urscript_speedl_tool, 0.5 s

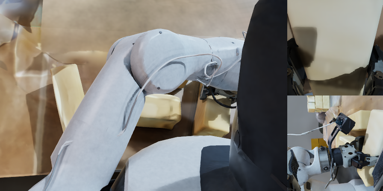R 517 596 407, -84 23 49, 27 96 2, 108. L 388 759 358, 9 99 14, 97 -5 -24, 86. Camera 847, 18 90 40, 98 -20 0

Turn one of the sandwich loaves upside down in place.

speedl(in_tool([-0.001, 0.000, -0.002, 0.00, 0.00, 0.00]), a=5) # right
rq_move(22) # right
speedl(in_tool([-0.001, -0.001, 0.009, 0.00, 0.00, 0.00]), a=5) # left
rq_move(158) # left
